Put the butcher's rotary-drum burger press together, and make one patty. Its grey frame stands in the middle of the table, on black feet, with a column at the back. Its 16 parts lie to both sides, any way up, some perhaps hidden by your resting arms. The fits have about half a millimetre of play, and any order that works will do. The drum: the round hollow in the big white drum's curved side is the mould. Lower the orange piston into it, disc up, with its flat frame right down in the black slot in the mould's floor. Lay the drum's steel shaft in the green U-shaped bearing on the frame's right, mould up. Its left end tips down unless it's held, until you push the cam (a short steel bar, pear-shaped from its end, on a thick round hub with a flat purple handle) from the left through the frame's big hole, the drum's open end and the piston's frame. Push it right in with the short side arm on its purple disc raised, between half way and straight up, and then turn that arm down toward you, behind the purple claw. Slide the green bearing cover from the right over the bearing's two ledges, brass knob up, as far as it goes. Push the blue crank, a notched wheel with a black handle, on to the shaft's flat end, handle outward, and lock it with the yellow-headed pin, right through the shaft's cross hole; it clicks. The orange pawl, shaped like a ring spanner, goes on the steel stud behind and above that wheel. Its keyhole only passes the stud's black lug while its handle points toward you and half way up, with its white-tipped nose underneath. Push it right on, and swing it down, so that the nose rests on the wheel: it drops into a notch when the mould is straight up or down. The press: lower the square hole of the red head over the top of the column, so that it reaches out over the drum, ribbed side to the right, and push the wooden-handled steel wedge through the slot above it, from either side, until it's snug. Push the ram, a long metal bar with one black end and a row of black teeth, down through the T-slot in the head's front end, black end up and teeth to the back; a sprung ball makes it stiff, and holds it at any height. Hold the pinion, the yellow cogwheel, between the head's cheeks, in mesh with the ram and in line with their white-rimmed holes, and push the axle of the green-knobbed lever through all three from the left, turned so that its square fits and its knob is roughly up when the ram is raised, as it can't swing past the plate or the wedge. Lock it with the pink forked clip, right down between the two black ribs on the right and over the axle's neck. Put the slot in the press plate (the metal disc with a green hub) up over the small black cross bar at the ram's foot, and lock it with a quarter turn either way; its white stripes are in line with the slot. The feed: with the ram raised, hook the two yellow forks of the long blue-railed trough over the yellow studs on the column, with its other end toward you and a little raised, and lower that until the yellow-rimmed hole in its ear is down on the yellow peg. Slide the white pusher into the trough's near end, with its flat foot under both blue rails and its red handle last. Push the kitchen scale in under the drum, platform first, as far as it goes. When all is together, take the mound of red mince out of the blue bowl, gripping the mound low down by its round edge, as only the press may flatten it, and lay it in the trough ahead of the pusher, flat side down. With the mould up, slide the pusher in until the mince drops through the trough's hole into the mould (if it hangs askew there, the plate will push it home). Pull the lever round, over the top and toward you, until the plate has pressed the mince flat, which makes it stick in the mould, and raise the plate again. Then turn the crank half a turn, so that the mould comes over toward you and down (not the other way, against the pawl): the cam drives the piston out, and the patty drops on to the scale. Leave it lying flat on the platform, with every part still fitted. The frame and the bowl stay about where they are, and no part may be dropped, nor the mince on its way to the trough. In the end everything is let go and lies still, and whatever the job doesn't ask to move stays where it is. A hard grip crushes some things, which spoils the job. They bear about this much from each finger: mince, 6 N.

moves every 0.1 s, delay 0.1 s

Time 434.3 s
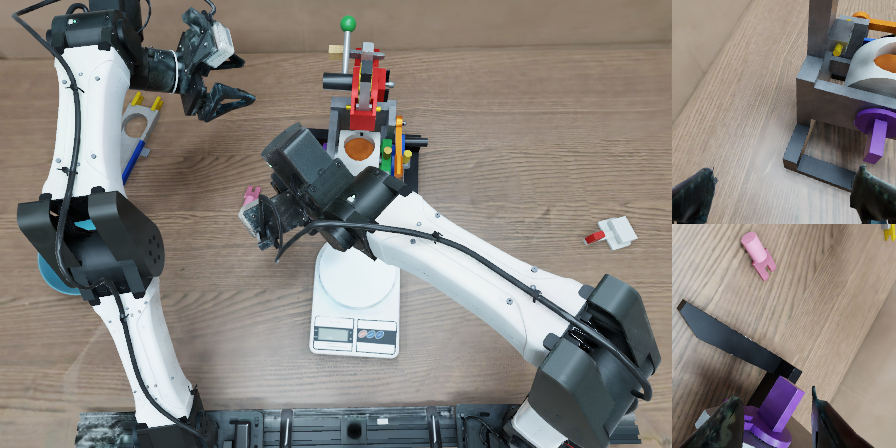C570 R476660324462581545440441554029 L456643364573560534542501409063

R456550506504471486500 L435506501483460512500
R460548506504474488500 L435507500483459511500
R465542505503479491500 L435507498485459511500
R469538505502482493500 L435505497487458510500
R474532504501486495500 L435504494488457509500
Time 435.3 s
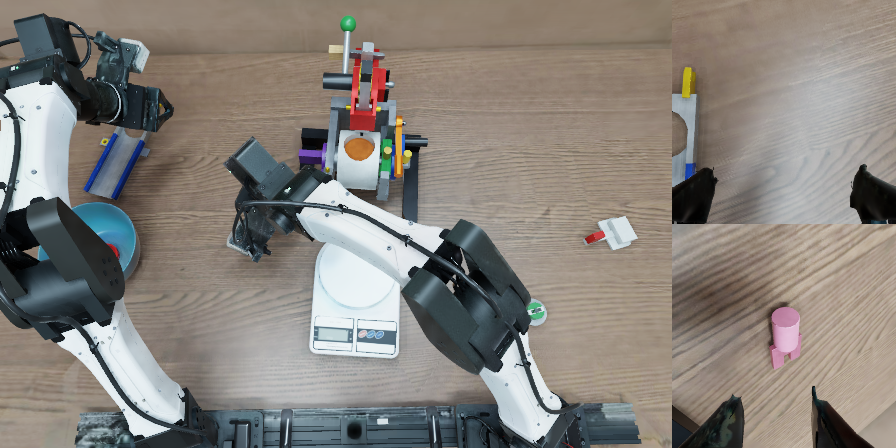C570 R463681329462585536418451530029 L414662364518585550598488484063

R489509498 L444497485496459508500
R490510497 L448495485498462509500
R492509497 L455493485499467509500
R495506498 L460491486500471508500
R498501500 L467487488501478508500
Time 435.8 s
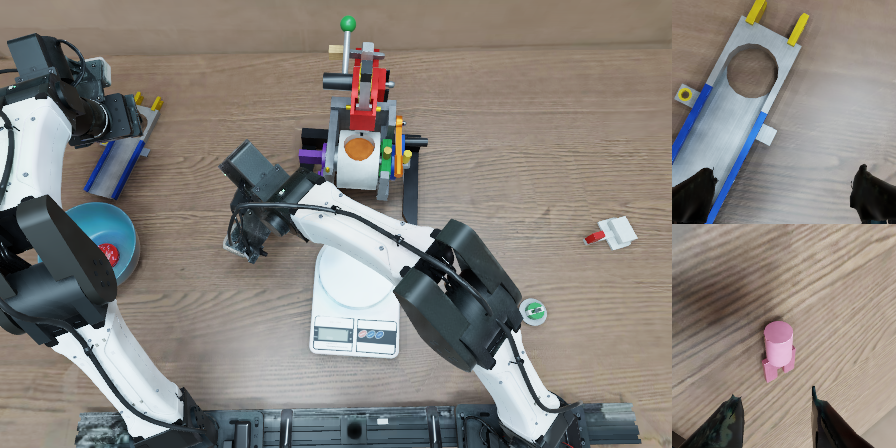C570 R461683328462585535417451528029 L400669360495589546596493525063

R499499500 L472486490502483507500
L479485492502488507500
L484483494502492507500
L487481495502494506500
L488481495502495506500
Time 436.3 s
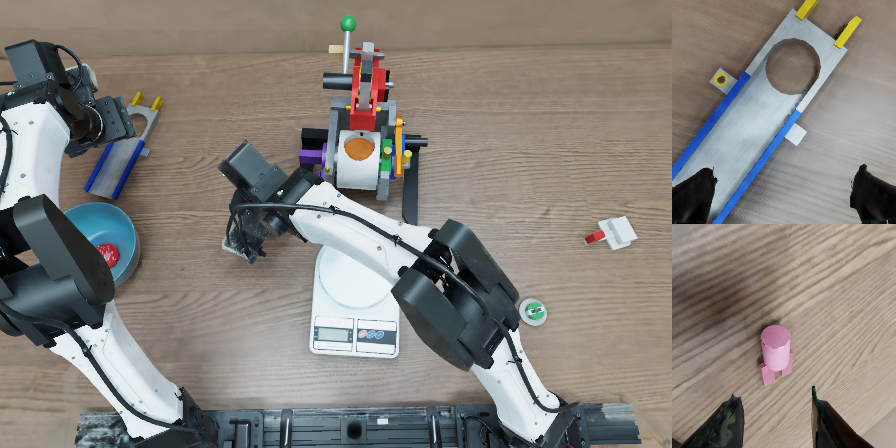C570 R460683328461585535417451528029 L396671358488589544593494536063

L489481495503496506500
L489481496503497506500
L491481496502497505500
L493483498502498504500
L496490499501499503500
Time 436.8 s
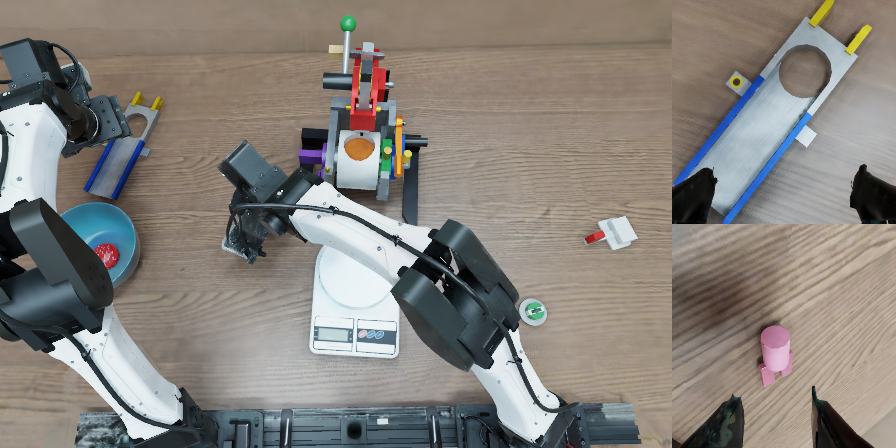C570 R460683328461585535417451528029 L393666357482587545592498539063

L498496500
hold
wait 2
R500504502
R499507503501501499500
R498510504
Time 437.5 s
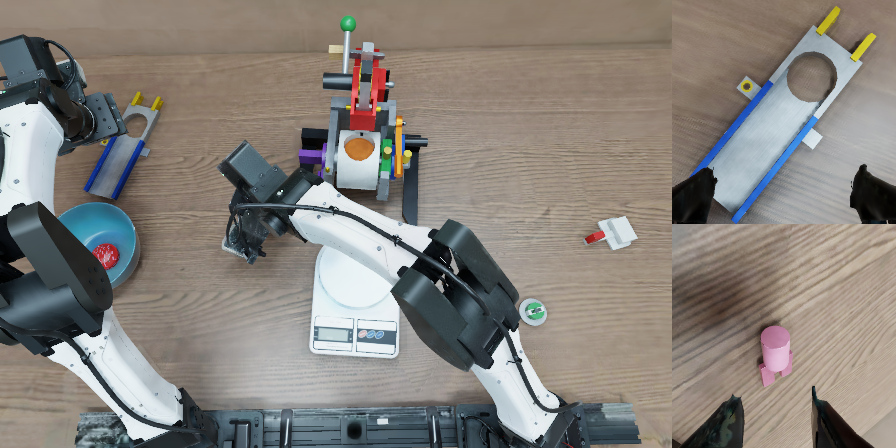C570 R460683328461585535417451528029 L393666357481587545592499540063

R497511505502501499500
R496510506503501500500
R496509506503502500500
R497509506502502499500
R498510506
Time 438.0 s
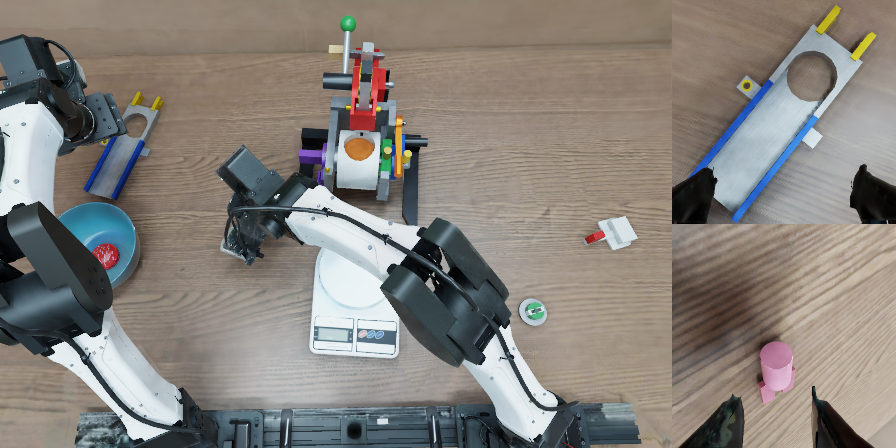C570 R458688329462585535417451527029 L393666357481587545592499540063

R498510507
R498509508
R498508509
R499508510502502500500
R500506509502502500500
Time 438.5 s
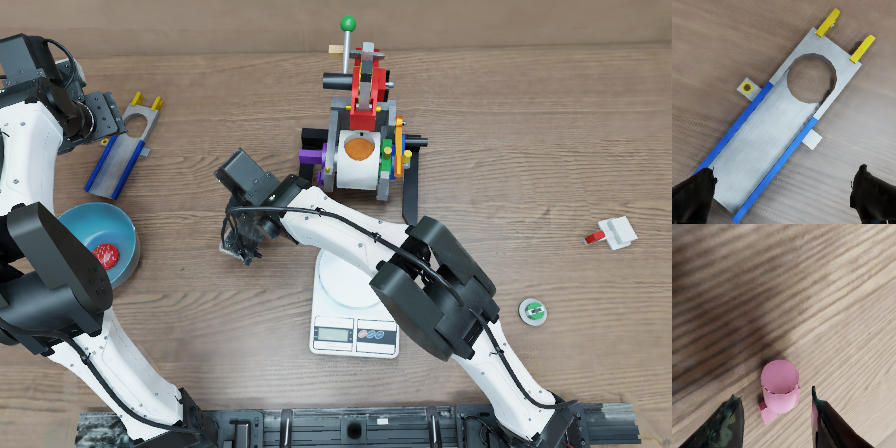C570 R457692330462585535417452527029 L393665357481587545592499540063

R500506509
R500506510
R500505509
R501507509
R501507510
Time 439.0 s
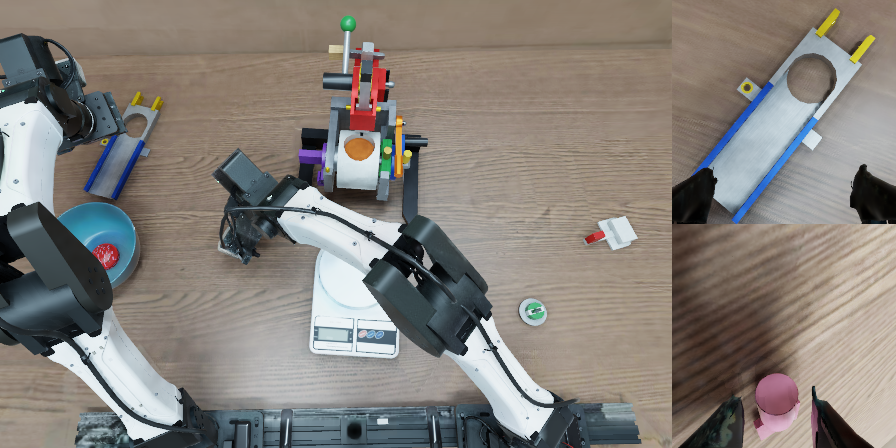C570 R455694331462585535417451527029 L393665357481587545592499540063

R501506509
R502504508
R503501508
R503500508502502500500
R503500507502502500500
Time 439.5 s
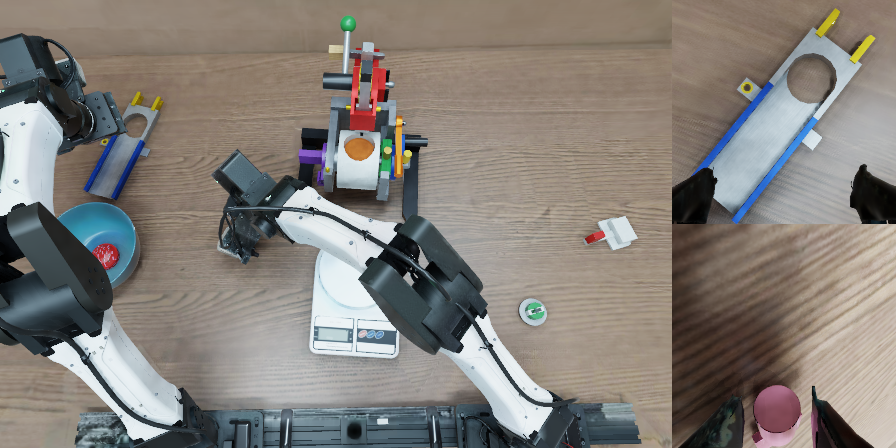C570 R455695332462585536417451527029 L393665357481587545592499540063

R504501507
R504502505
R503502503
R502503501
R502503501
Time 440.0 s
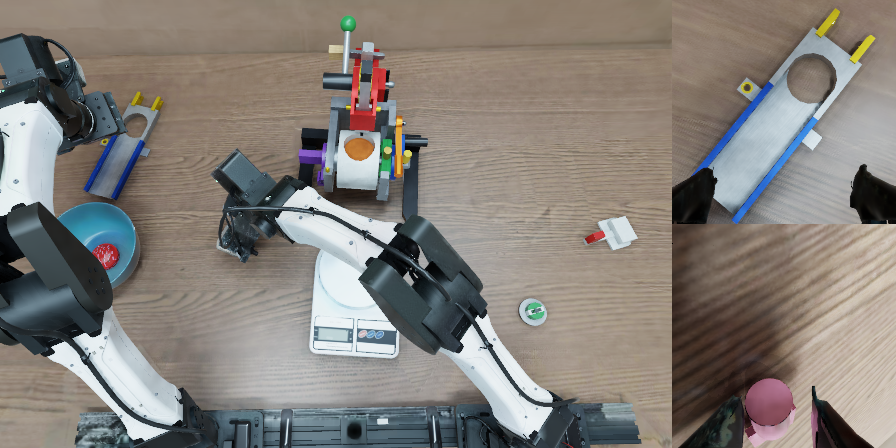C570 R455695333462585537417451527029 L393665357481587545592499540063

R501502500
hold
hold
hold
hold
R502501500
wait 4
R501501499500500500471
R501501499500500500471
R501501498500500500483
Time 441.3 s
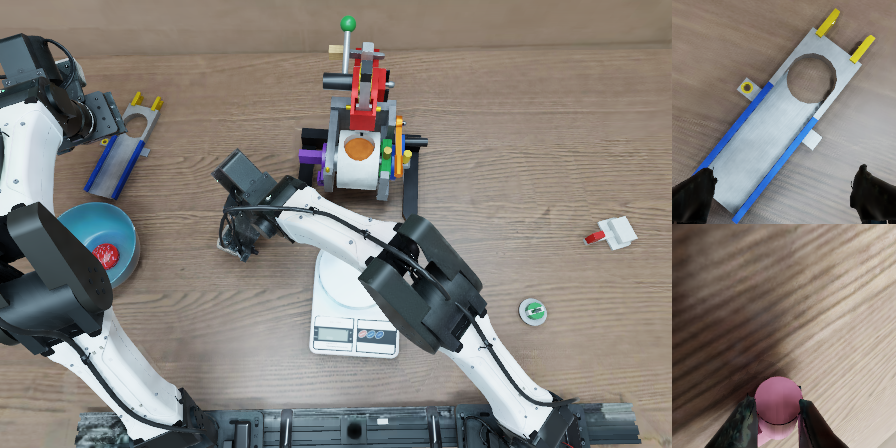C570 R455695333462584538417450527018 L393665357481587545592499540063

R501501499500500500483
R501501498499500499483
R500489499500500500490
R499478501
R499467500
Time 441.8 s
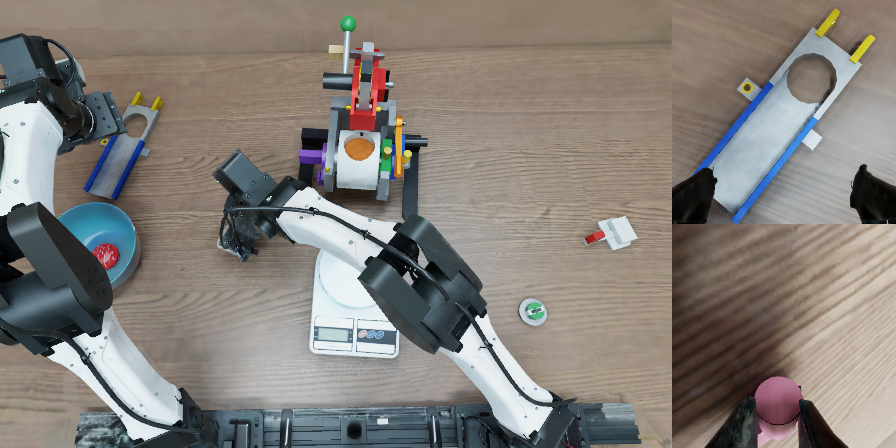C570 R456695332463585537417452528018 L393665357481587545592499540063

R498457501
R496458503502500503490
R492459506504500505490
R489460508505500506490
R489460509505500507490
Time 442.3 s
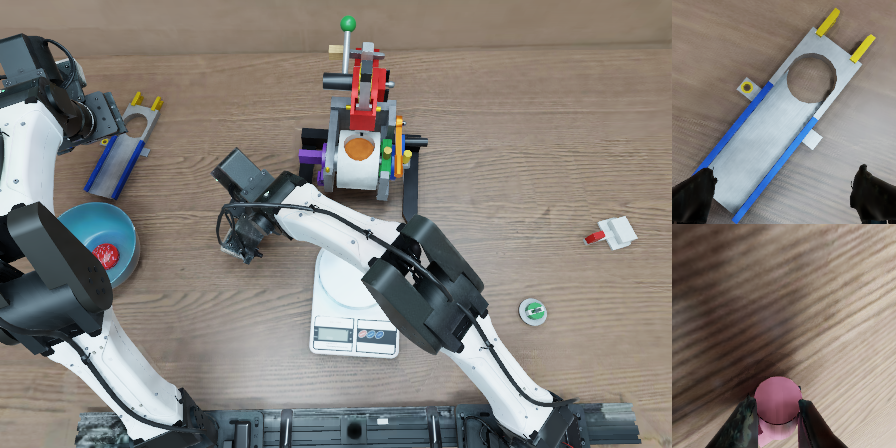C570 R458694331467588533414457530017 L393666357481587545592499540063

R489460509506500507490
R489461509505500507490
R490464507505500506490
R493472505504500505490
R497485502502500503490
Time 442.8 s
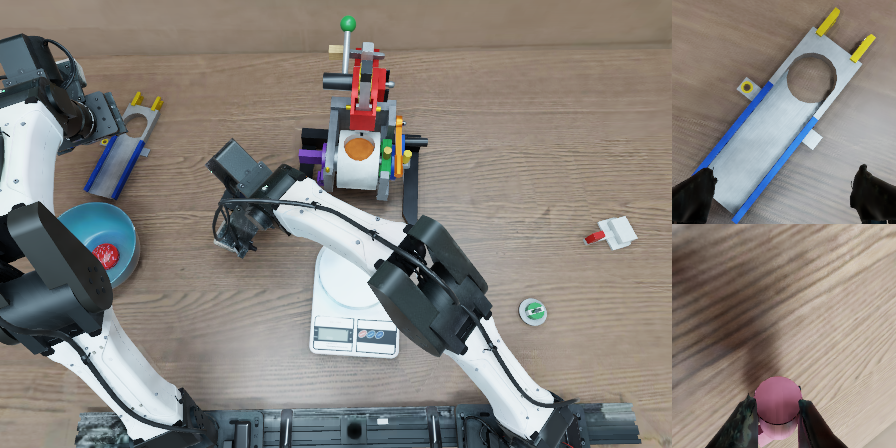C570 R455685333463585538417451527017 L393666357481587545592499540063

hold
R500506499
R500507499
R500507500
R500507500
R500507500
R501507500
R501507499
R501507499
R501507499
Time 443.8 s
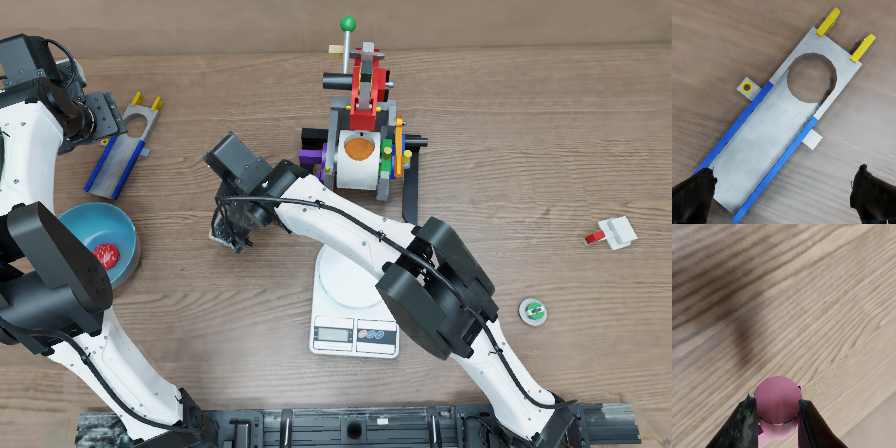C570 R455682333461584539418450527017 L393666357481587545592499540063

R502507499
R499495499498499502490
R497483499497498505490
R495470500496498508490
R493456501497498510490
R493438503497499514490
R495424503497500517490
R499409505498501520490 L511491499502502498500
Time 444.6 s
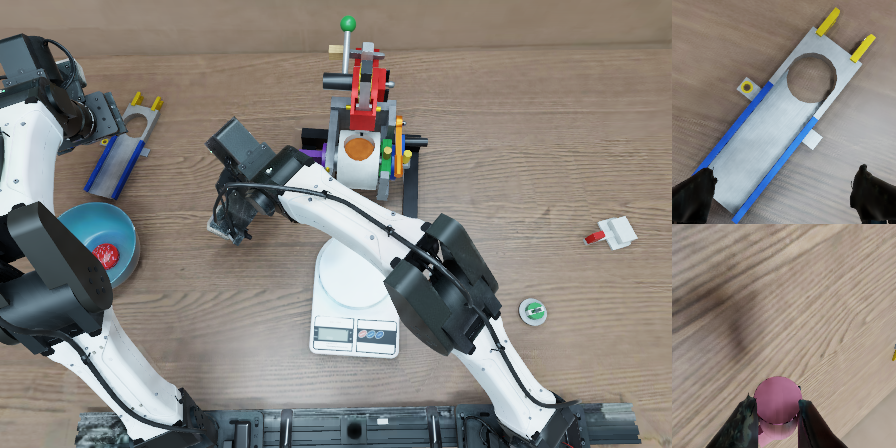C570 R455673335454583532423445532017 L393666357481587545592499540063

R501397507500503522490 L522483499504504496500
R505394506500505523490 L535471496506506494500
R508398505500506523490 L544460491508508493500
R513404506499509523490 L559449490512510492500
R517409508498511523490 L566444490514511491500
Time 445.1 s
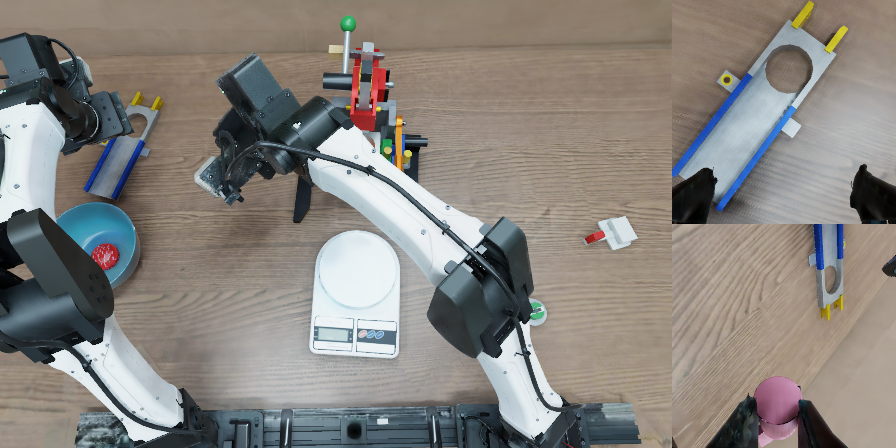C570 R458642341439570538442428539017 L404658355490585551594492532063

R522412511497515525490 L571449490515512489500
R525412513496518526490 L572455491515513488500
R529413517496521529490 L574462489513514486500
R531415520496523531490 L575466488512515485500
R535421521494523532490 L576468486512516485500
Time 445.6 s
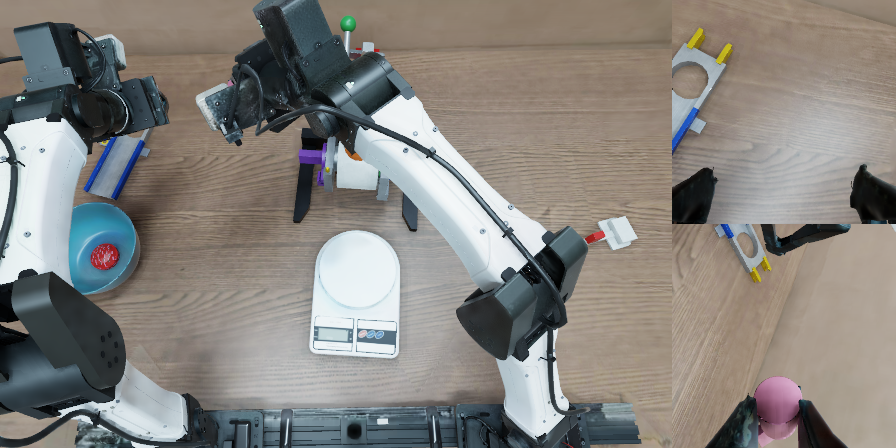C570 R468617352433551553480418553017 L430644354511576565596476511063

R538427521492523532490 L577469484512517485500
R539435520490522532490 L577471481512518484500
R539439517489520532490 L577472479511519483500
R541442511487518532490 L576474475509520483500
R542442507485516532490 L576474473508521483500
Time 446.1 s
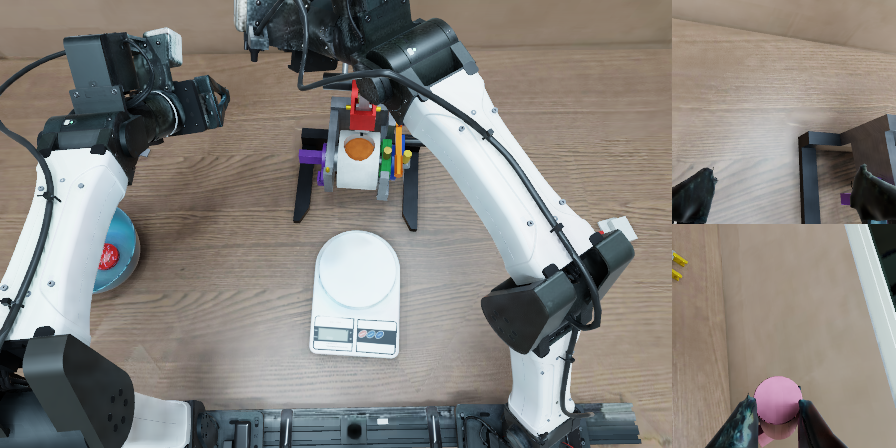C570 R482604364435539566521426564017 L455636351536563569592462487063

R546444501482513533490 L575475470508522483500
R549447497480511533490 L574475468508523482500
R550459489476508530490 L569475466506524483500
R548465482474506528490 L565476465505524484500
R544474470474502524490 L556476468505523486500
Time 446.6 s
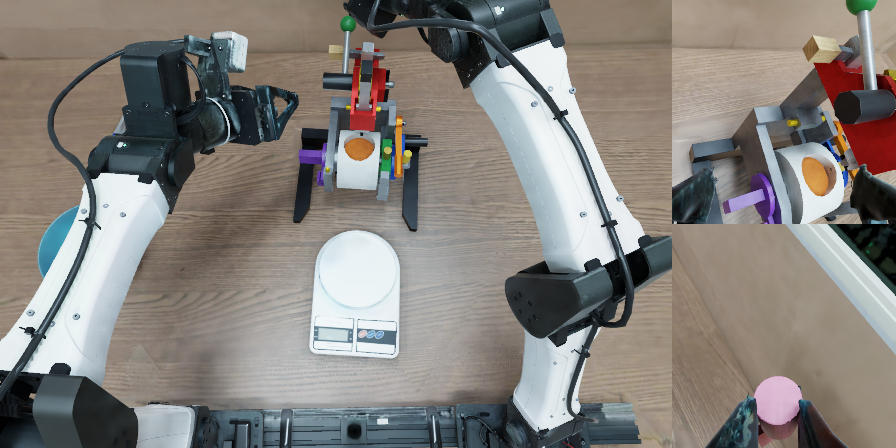C570 R506596368437540567557466575017 L484628344567544560573449455063

R540479462476499520490 L550476470505523487500
R531492453479496514490 L536479479504518489500
R522506449482493510490 L527482488504514491500
R509521454487492506490 L518488492502509494500
R501529463492492504490 L513493494500507496500
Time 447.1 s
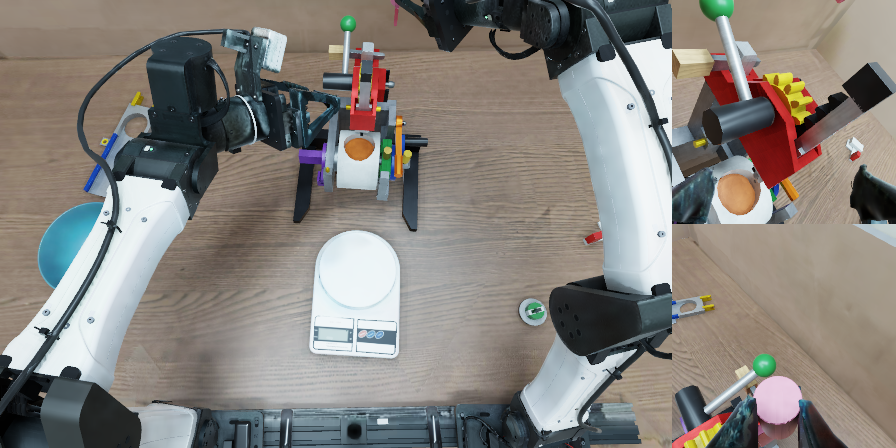C570 R519600357432548555561494579017 L494623341580534550560446440063

R495529475497494503490 L510493494500505497500
R493526481499495502490 L508492494500504497500
R493517485500496501490 L507493494500503498500
R494510486501496501490 L507493494500503498500
R495500487502497502490 L506493495
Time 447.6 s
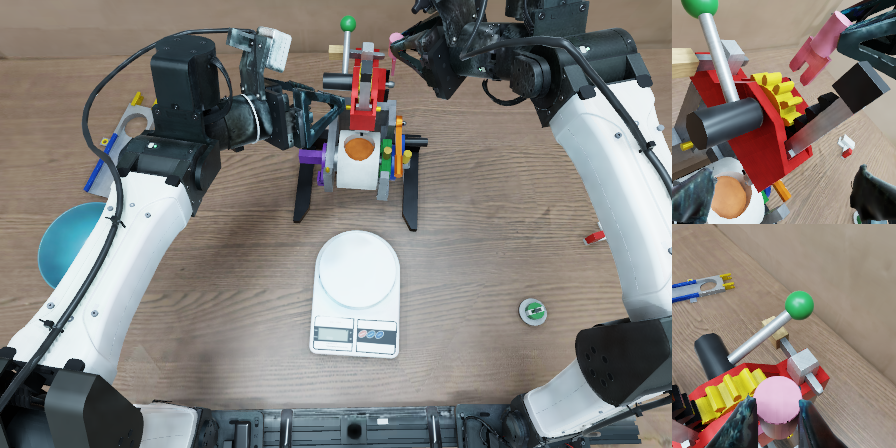C570 R519614354430549552558498581017 L496622340582533547557445439063

R496493486502497502490 L504495496
R496490487502497502490 L501496498
R496489487502497501490 L500498498
R496490487502497501490 L500498499
R496490488502497501490 L500498499
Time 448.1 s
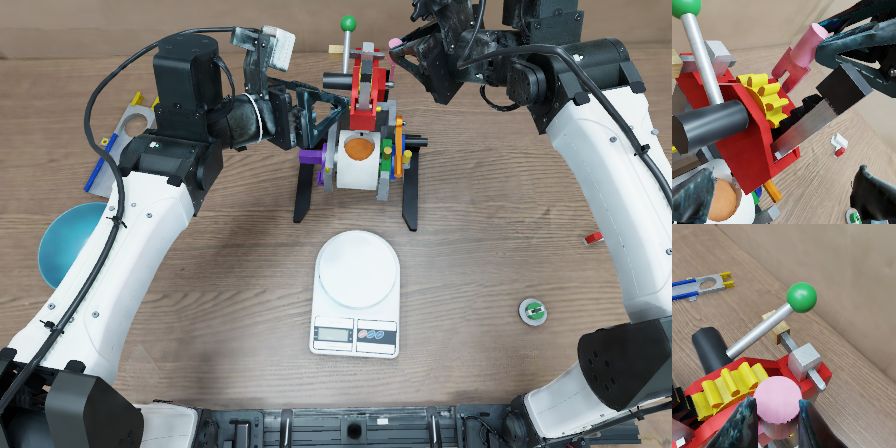C570 R519614353429548552558498581017 L497622339583532546556444438063

R496491489501497501490
R496495493
R497501496
R498503499
R499503500
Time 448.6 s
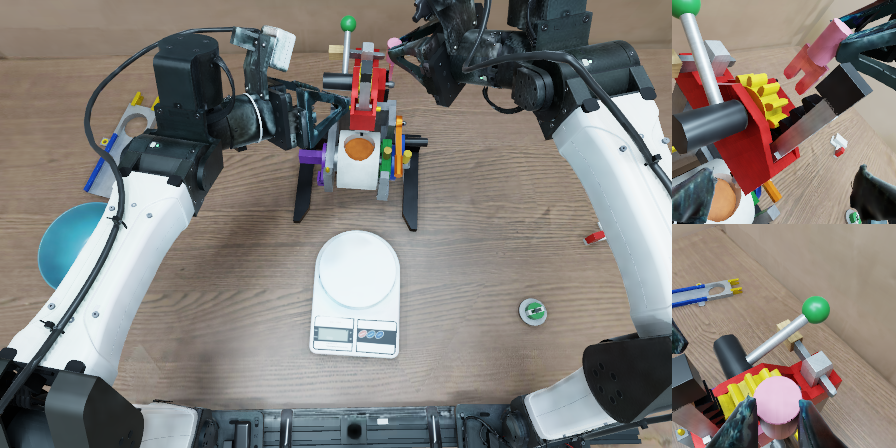C570 R518611350428547551556498583017 L497621339583532546556444438063

R500503500
R500502501
R500502501
hold
hold
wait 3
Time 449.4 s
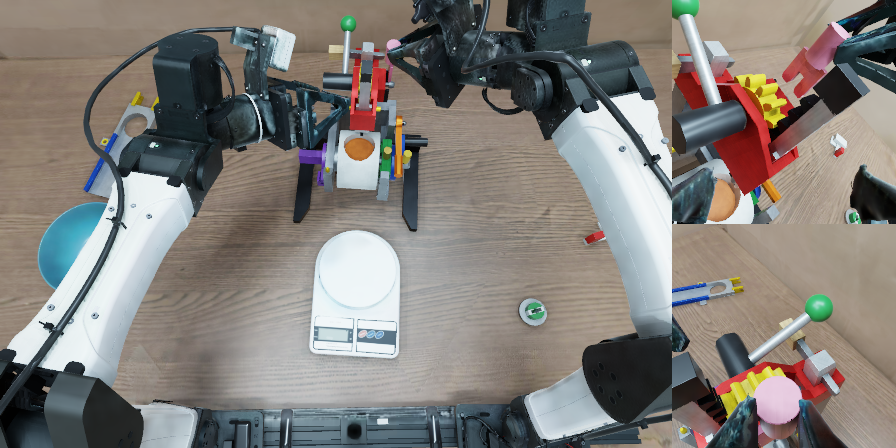C570 R517611350428547550556498583017 L497621339583532546556445438063

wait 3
R500503501
R500505500
R500506500
R500506500
R500504501
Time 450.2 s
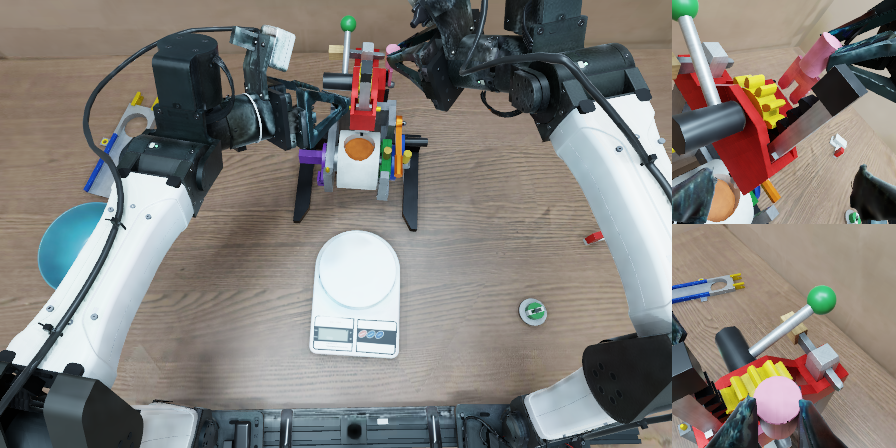C570 R517614350428548550556499583017 L497621339583532546556445438063

R500503500
R500502500
R500502500
R500501500
R501501500
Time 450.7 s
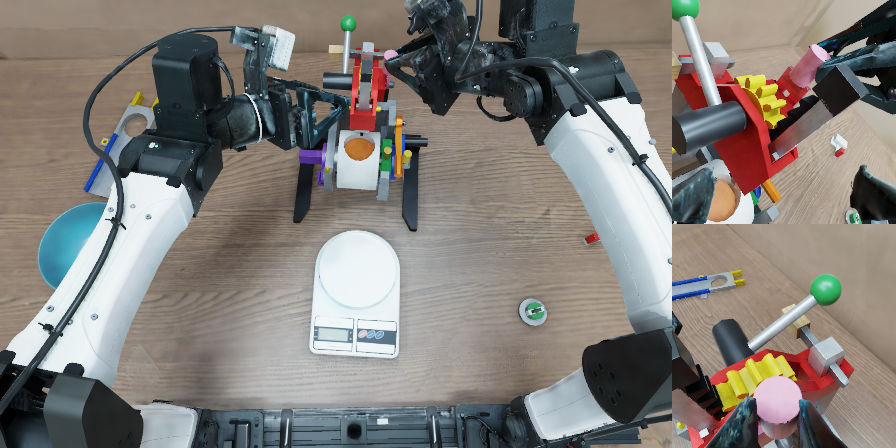C570 R517617350428548549556499583017 L497621339583532546556445438063

R501500500
R501499500503501501490
R501497500503501501490
R501496500
R501496500
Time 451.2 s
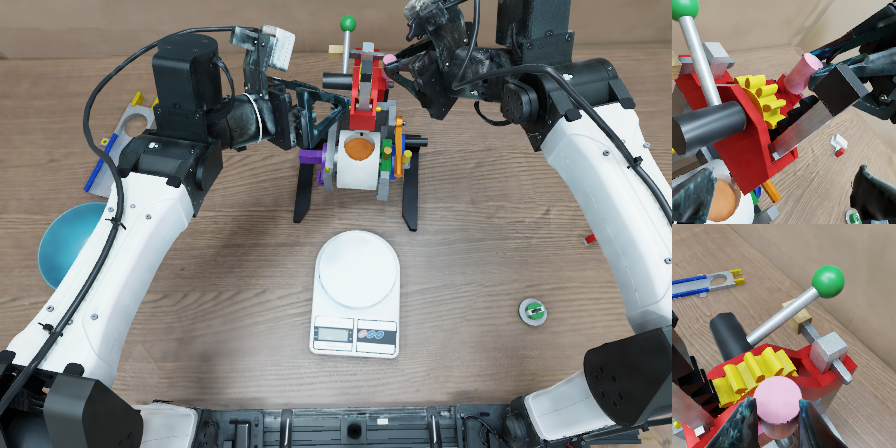C570 R517618350427548549556499583017 L497621339583532546556445438063

R501496500
R501496500
R501496500
R501496500
R501496500
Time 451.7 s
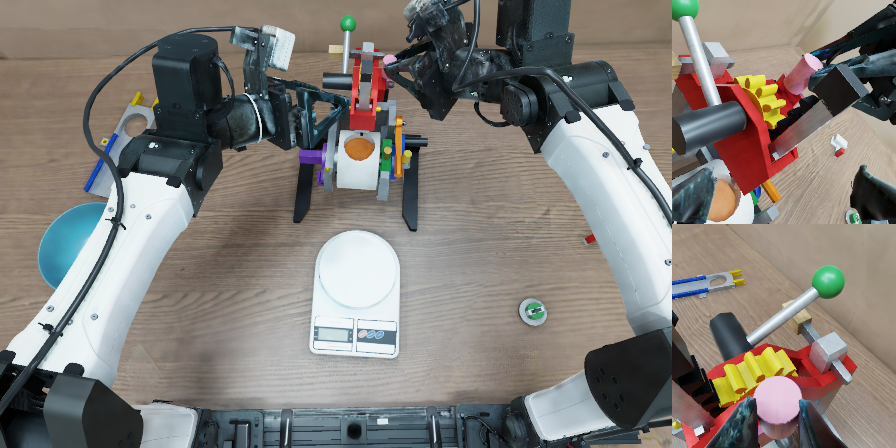C570 R517618350427547550556498583017 L497621339583532546556445438063

R501496500
R501496500
R501496500
R501497500
R501497500
R501499501
hold
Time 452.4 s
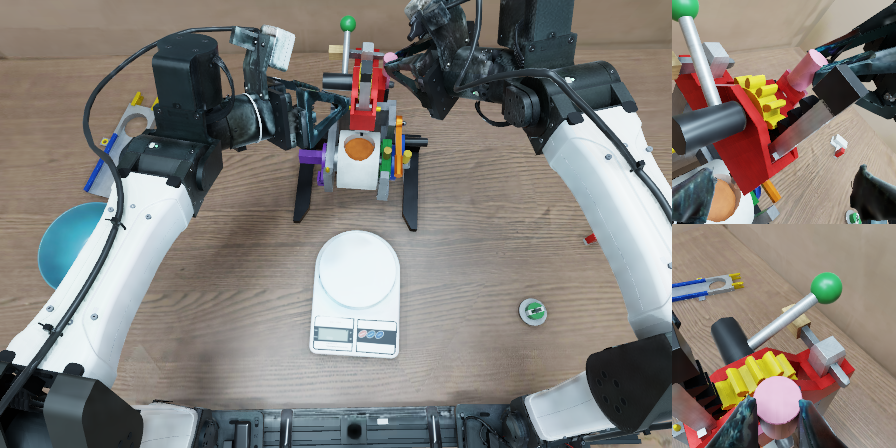C570 R517617350427546550556498583017 L497621339583532546556445438063

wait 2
R502502502499501500490
R504502503
R502504502499501499490
R500504500
R499504500
R499505500500500500490
R501505500499500501490
R502506501498501502490
R503507502497501502490
R503509503497501501490
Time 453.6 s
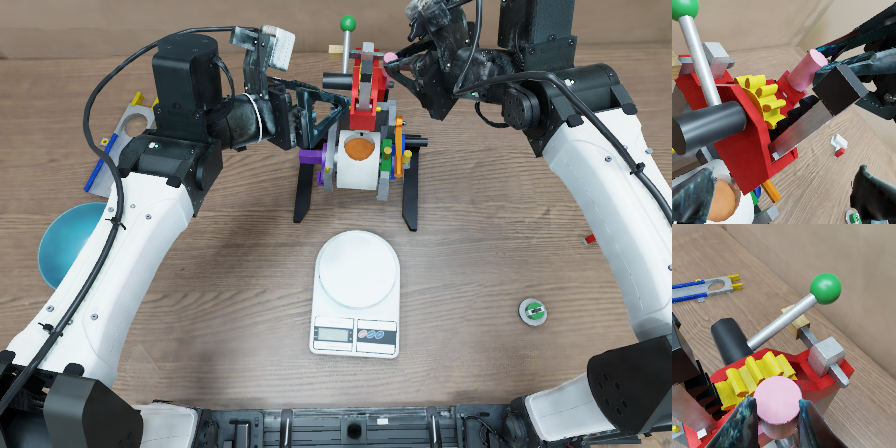C570 R517617350427546551557498582017 L497621339583532546556445438063

R501510502499500499490
R499510501500499498490
R499510501
R500510501501500498490
R501511501499500499490
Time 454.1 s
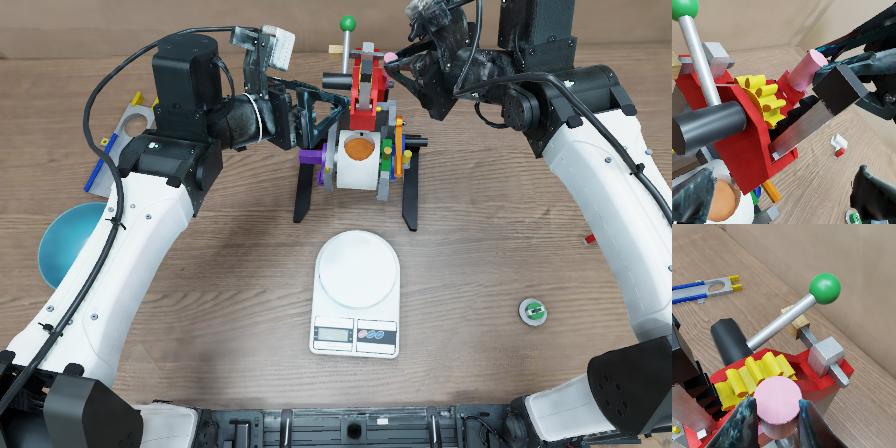C570 R517617350427545551557498582017 L497621339583532546556445438063

R502512501497500499490
R502512502496500499490
R503512503496500499490
R501512502497500499490
R498511501498499499490
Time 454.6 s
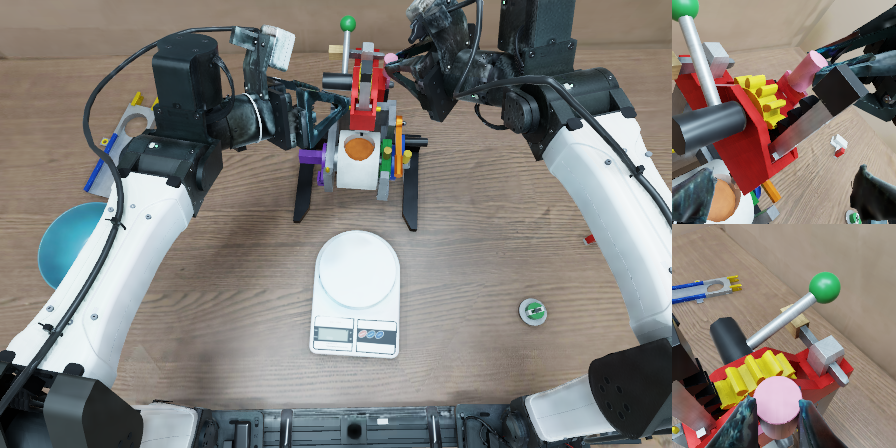C570 R517617350427545552557497582017 L497621339583532546556445438063

R499511501
R500511502
R500511502
R500511502
R500511502
R500511502
R500511502
R500511502
R500511502
R500510502
R499508501
R499503501
R500501500
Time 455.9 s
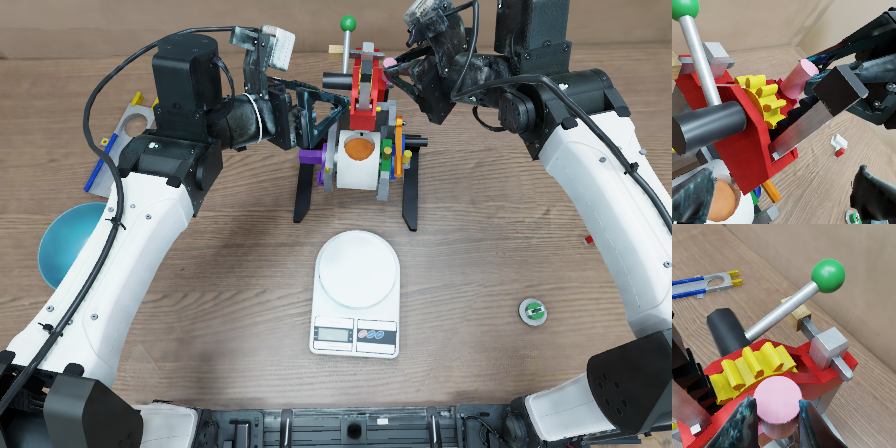C570 R517619350427547551556498583017 L497621339583532546556445438063

hold
R500501500500500500526
R500501500500500500526
R500501500500500500519
hold
hold
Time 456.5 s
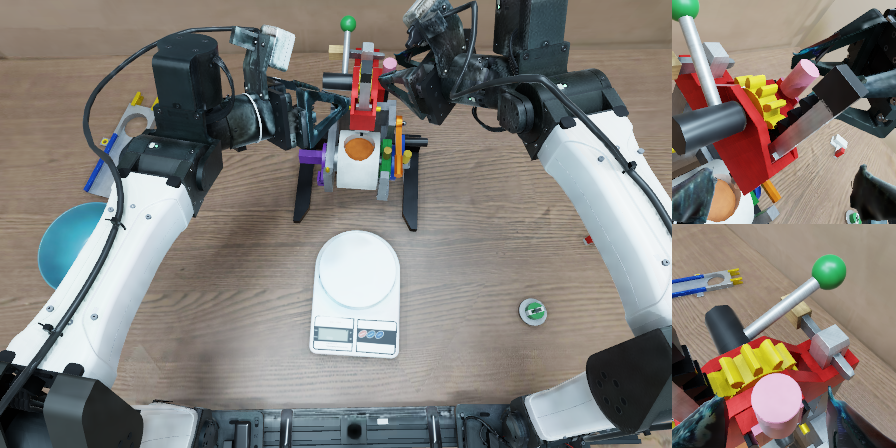C570 R517620350427547550556498583042 L497621339583532546556445438063

hold
R508492495 L489509497505501505507
R517487491502500500500 L478517494510503510507
R525486487500502500500 L467529488513504514500
R531483484500505500500 L459538486514504516500
R537489481497509499500 L456546482514505517500
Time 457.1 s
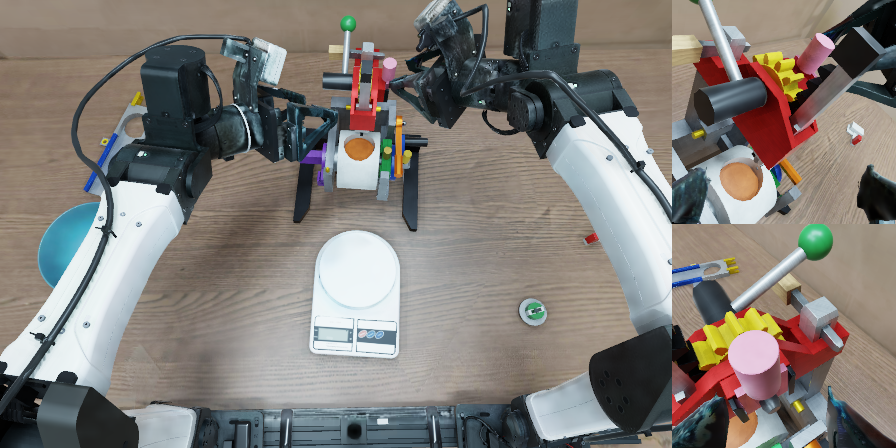C570 R525623348431552551560502580042 L487629336579538549561458433069

R541498480494513498500 L455549479514507517500
R548514480489517496516 L454552477514508517500
R552526480485521495516 L455552475514509516500
R553532477483523494508 L458552473514510515500
R553533475483525494500 L460551472514510514500
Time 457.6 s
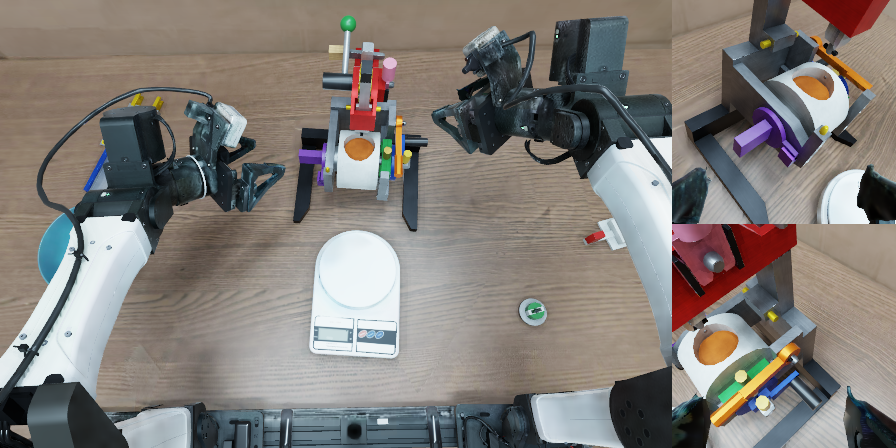C570 R544636340447568551576513563057 L467650328572548550565480427069

R551533471484525494500 L464549472513510512500
R550533469484525493500 L466547472511509510500
R548533465483525493500 L472542474509509508500
R547533463483525493500 L477541475507508506500
R545532459484525492500 L484536479504506503500
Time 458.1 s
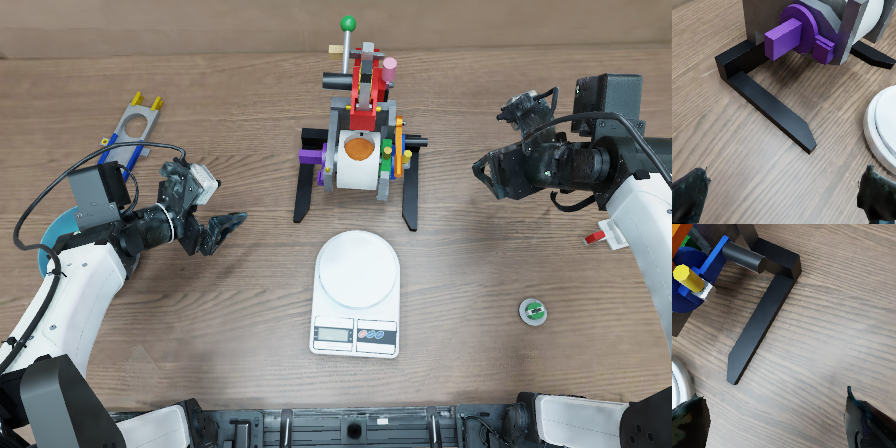C570 R561654327466584543591519537057 L454664320568552552563497422069

R543531456484525491500 L488532481501504500500
R540529452483524491500 L494522486500503498500
R539529451483524491500 L499515489499502497500
R536527449484523490500 L502510492499502496500
R533525447484522490500 L502510493498501496500
